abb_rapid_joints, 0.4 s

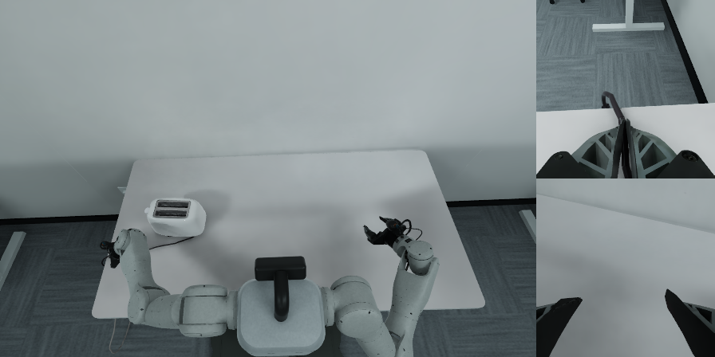R joints -117 -62 138 -114 6 35 64, 363 -408 181, 77 30 -56, 38 -92 4, 82. L joints 81 -41 -92 -54 -92 12 58, 315 745 13, 4 66 -75, 100 -5 1, 6. Camera -137 18 1308, 55 0 -84, -3 -100 -2
T_ROB_R: MoveAbsJ [-116.6,-62.2,137.5,-113.9,6.2,35.2,64.3], vmax, fine, tool0;
T_ROB_R: g_MoveTo 82.2;
T_ROB_L: MoveAbsJ [81.4,-40.7,-92.1,-53.9,-91.8,12.3,58.1], vmax, fine, tool0;
T_ROB_L: g_MoveTo 5.6;

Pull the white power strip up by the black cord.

T_ROB_L: MoveAbsJ [82.0,-38.3,-91.0,-50.4,-89.0,11.3,52.5], vmax, fine, tool0;
T_ROB_L: g_MoveTo 0.0;
